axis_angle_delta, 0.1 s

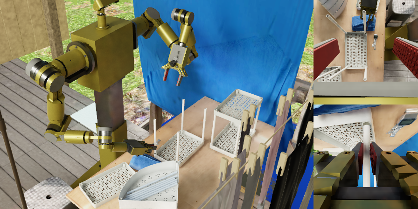R 353 -58 83, 23 84 -50, -96 27 0, 10. L 359 104 417, -3 -42 -91, -100 7 -1, 80. Camera 1217 -1297 1401, -46 68 -56, 83 56 0

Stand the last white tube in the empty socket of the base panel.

right position: 0.0 0.0 -0.4; rotation: -0.26 -0.03 0.97 0.5; gripper: 0.0
left position: -0.2 0.0 -0.2; rotation: 0.94 -0.31 -0.14 0.1; gripper: 8.3
